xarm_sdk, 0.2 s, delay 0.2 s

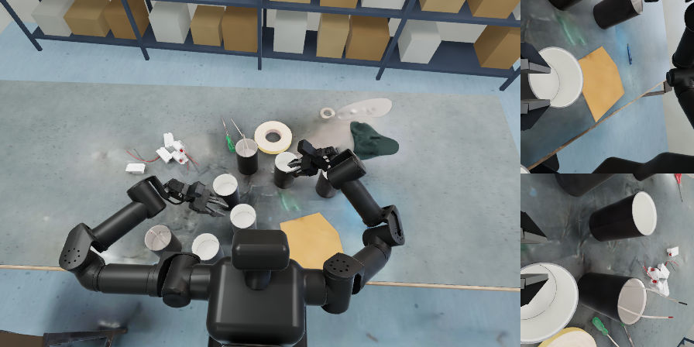R 488 -113 202, 11 72 -69, 99 -15 1, 33. L 285 150 228, -15 -82 -55, -97 23 -8, 29. Camera -139 -14 1281, 49 2 -87, 5 -100 0
right.set_servo_cartesian([488.4, -113.0, 202.4, 179.3, -46.6, 82.1])
right.set_gripper_position(261)
left.set_servo_cartesian([284.7, 150.0, 227.8, -171.7, -55.9, -110.2])
left.set_gripper_position(230)

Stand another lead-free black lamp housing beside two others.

right.set_servo_cartesian([499.7, -98.3, 204.0, 180.1, -45.0, 85.6])
right.set_gripper_position(257)
left.set_servo_cartesian([216.3, 194.3, 209.4, -178.3, -47.9, -97.7])
left.set_gripper_position(229)
